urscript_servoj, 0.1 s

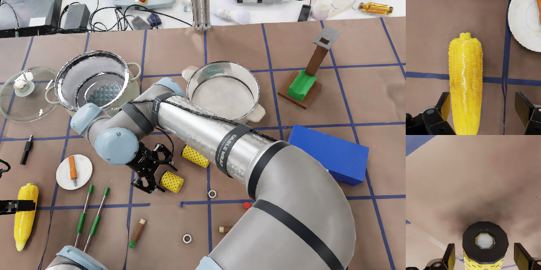R joints 134 -42 66 -82 -100 -13, 380 121 29, -28 -49 -82, 87 -49 0, 68. L joints -33 -70 -149 -44 82 53, 300 524 84, 16 2 -99, 7 -100 0, 74. Camera 174 -15 800, 41 3 -91, -2 -100 -5
servoj([2.3417, -0.7283, 1.1555, -1.4383, -1.7471, -0.2346]) # right
rq_move(57) # right
servoj([-0.5726, -1.2303, -2.5943, -0.7766, 1.4268, 0.9212]) # left
rq_move(39) # left

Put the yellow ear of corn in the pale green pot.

servoj([-0.5093, -1.2630, -2.5782, -0.7432, 1.3832, 0.9507]) # left
rq_move(40) # left
